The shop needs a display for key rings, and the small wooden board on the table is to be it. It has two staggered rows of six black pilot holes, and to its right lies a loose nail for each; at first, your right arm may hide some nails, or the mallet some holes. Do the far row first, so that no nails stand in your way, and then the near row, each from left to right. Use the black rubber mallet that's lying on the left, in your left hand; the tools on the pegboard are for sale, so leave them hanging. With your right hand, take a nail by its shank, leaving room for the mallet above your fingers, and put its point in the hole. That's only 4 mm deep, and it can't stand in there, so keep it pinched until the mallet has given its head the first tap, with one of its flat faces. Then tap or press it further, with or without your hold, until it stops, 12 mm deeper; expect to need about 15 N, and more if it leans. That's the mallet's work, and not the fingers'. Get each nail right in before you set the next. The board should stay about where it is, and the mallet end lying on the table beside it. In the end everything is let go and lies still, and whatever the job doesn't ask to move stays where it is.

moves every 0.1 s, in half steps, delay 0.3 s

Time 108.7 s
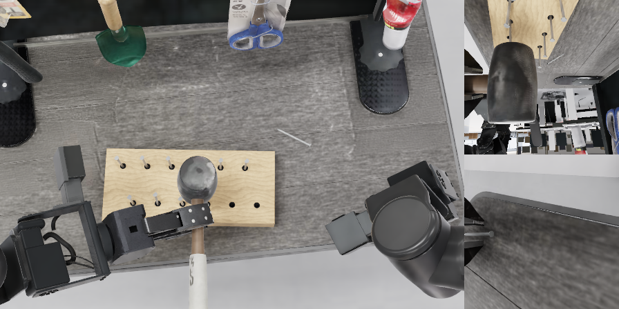C572 R576778314544588518462500592019e596674266 L490749303588535531536407504021e411696221

R500502502500500500481 L500496502
R499502504500500500481 L500492502
R500502502500500500490 L501486510
L500482516
R496488498502506514500 L501480524
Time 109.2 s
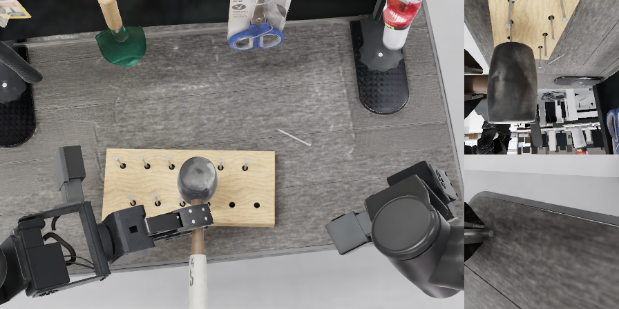C572 R576778315544588518462500593002e597674266 L490749303588536530536407504021e411695221

R494474497505512527500 L503482527
R485458494505520539499 L502484529
R469454492504524545499 L501486526
R441452488507526553499 L501488524
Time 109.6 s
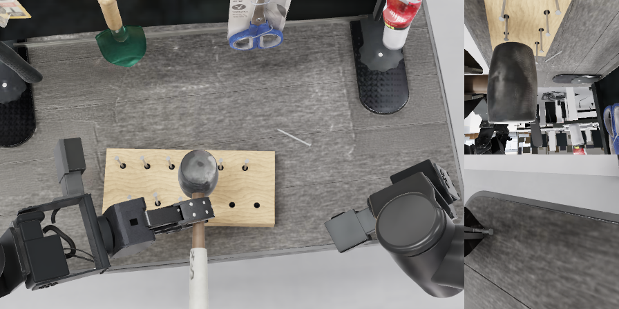C572 R574775314536592517466496594002e601672263 L490747306588536530536407504021e412695223

R423454484507528555499 L501490520
R402460479505528557499 L502494512
R390466480507530557499 L501496508
R378476478507528557499 L501498504
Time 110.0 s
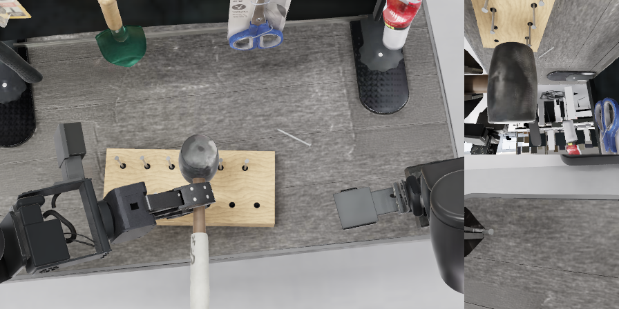C572 R562766312503598518488483598002e611670256 L491745310588536530536407504021e413695226

R372486476505528557499 L501496504
R366494477505528557499 L502496502
R368500479503528559499 L502496502
R377510484503528559499e455576430
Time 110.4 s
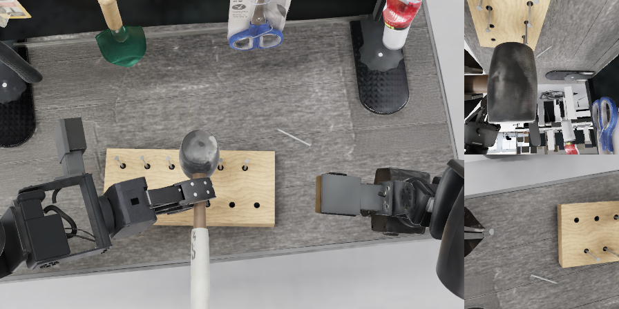C572 R538759310468591527516477596002e612677246 L491745311588536530536407504021e413694227

R388518492503528557499e443576426
R408526494501528553499
R425530501502526551499
R453530508501522540499
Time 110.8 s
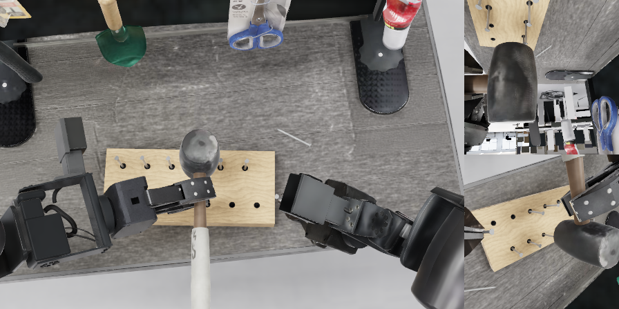C572 R512758310440569540542485589002e604689236 L491744311588535530536407504021e413694227

R469532508500518532499
R487518508500510516499
R496512499
hold
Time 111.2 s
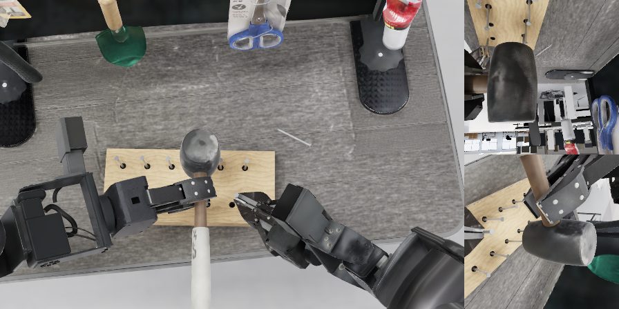C572 R500762312429548551558498582002e595698227 L491744311588535530536407504021e413694227

hold
R500504502 L505502495
R500508502 L511504489
R500510500 L528510473
R500510500 L539514461
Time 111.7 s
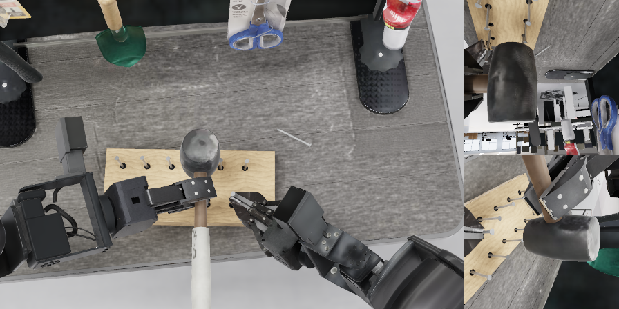C572 R500764312429547552559500581002e592699226 L491744311588535531536407503021e414695226

R500512500 L542520457498500498490
R500510502 L533524462
R498508500 L517532474
R498506500 L504536482
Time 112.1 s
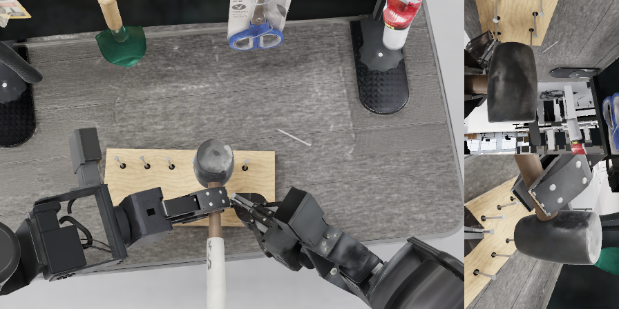C572 R500766312429547552559500581002e591700226 L497746306588535531536407503021e415697223

R498504500 L494538485
R500504502 L492538483
R500504500 L494536483
R500506500 L494538483
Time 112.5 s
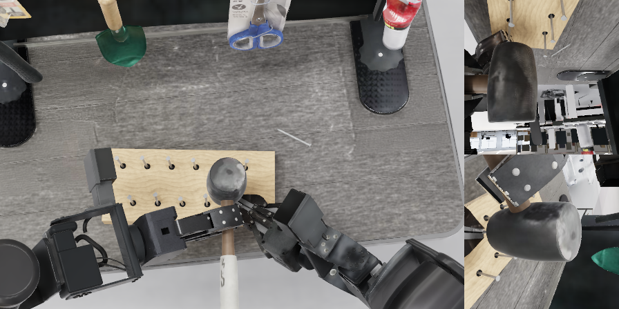C572 R500768312429547552559500581002e590700226 L500750303589533531534406503021e416698221

R500506500 L494536481495502505490
L492532481495502505490
L494530483495502505490
L494530483495502507490
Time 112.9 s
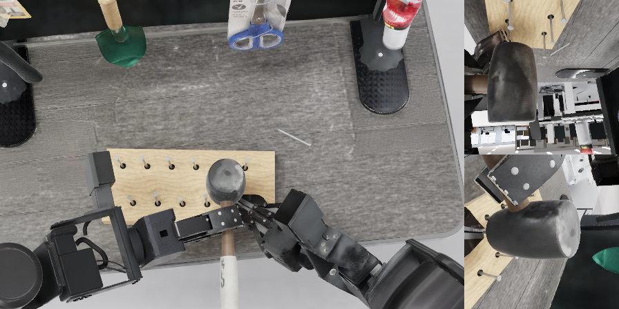C572 R500768312429547552559500581002e590700226 L500751303590531532532405502021e417698221

L494530483495502507490
L494530483495502507490
L494528483495502507490
L494528483495502507490
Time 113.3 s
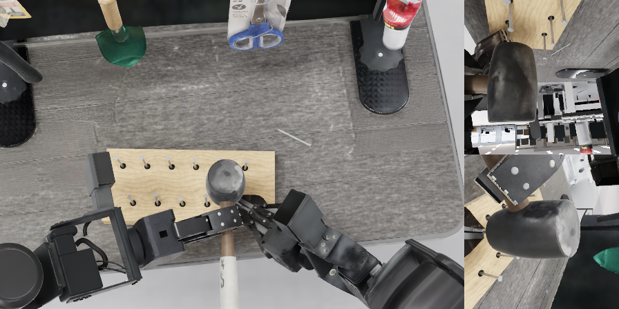C572 R500769312429547552559500581002e590700226 L500751303590531532532405502021e417698221

R502498498500500500518 L492532483495502505490
R504498497500500502518 L490534483495502505490
R509496491491510507514 L490536483495500507490
R516496486483520510500 L490534483495500507490
R518492482476528515500 L492532483495502507490
R520492482471532519500 L492532483495502505490
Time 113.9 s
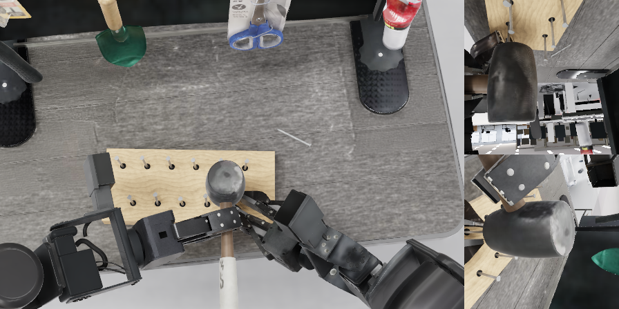C572 R501768312429547553561503579018e590700225 L499752303590531532532405502021e417698221

R522492487467538520500 L492532483495502505490
R521490491463542521500 L492532483495502507490
R521488497460546525500 L494530483495502507490
R522488505460548527500 L492532483495500507490
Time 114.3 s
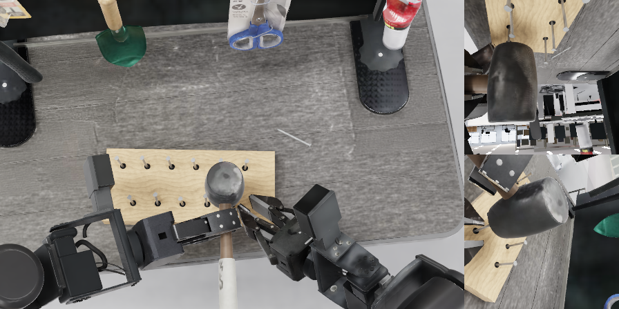C572 R505766310437550559576525561018e590701218 L499753303590531532532405502021e417698221

R523490513458550527500 L492532483495500507490
R522492519458550527500 L492532483495502505490
R519492527460550527500 L492534483495502505490
R518494531460548527500 L492534483495502507490
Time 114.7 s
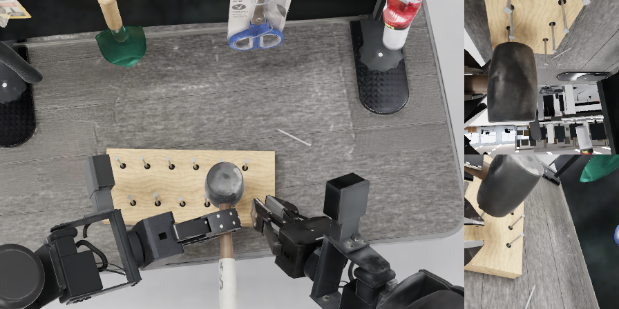C572 R510764311448558563583551521018e585703211 L499753303589531532532405502021e417699221

R516494536458548529500e460510515 L490538481495502509490
R517496542458550529500e464508528 L491542479495502509490
R518496549460550525500 L489542478495502507490
R514498548460550525500 L489544476495502509490
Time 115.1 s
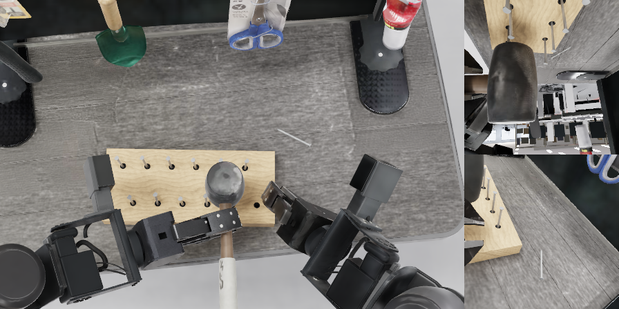C572 R514763316458568560571566475018e575705210 L499753303590530532531405502021e417699222

R510498548460550527500e450504544 L487546476495500509490
R508500549460550529500e461498553 L487548474495500511490
R510504550460546527500 L487548472493502511490
R508502549460548527500 L487548472493502511490
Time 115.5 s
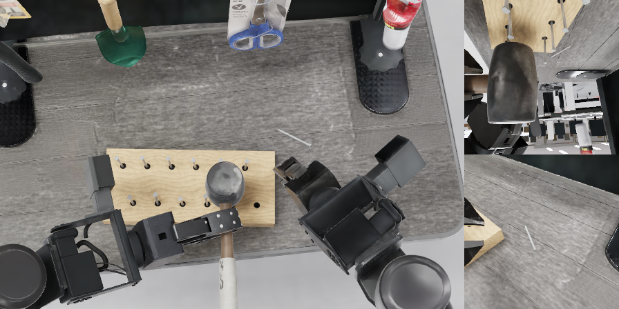C572 R518764325466578552541562434018e566706217 L499753303590529533530405501021e418699222

R508504547460548525500 L487546472493502511490
R504506545462546525500 L487546472493502511490
R505508539463544523500 L487546474493502511490
R506508535465542522500 L487546474493502511490
